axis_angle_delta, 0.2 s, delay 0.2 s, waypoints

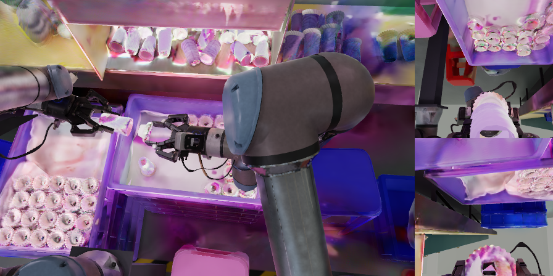R 392 219 49, 15 97 -18, -99 16 1, 57. L 404 324 82, -13 -93 -34, 99 -14 0, 42. Camera 72 3 751, 41 7 -91, 9 -100 -4

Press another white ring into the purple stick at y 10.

right position: -0.1 1.0 1.0; rotation: 0.56 0.02 0.82 0.3; gripper: 1.7
left position: 0.0 0.0 0.0; rotation: 0.75 0.62 0.25 0.3; gripper: 0.2
